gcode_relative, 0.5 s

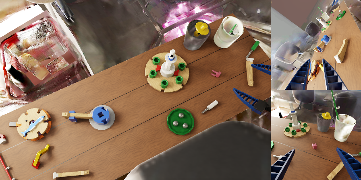R 236 -417 222, 88 37 -30, 39 -92 1, 102. L 242 281 250, 45 -89 -7, -61 -25 -75, 29. Camera 131 19 878, 32 -16 -93, -45 -89 0

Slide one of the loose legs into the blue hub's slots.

T2 G91 G1 X0.2 Y-18.9 Z10.5 A22.9 B-24.0 C-32.8 S28.3
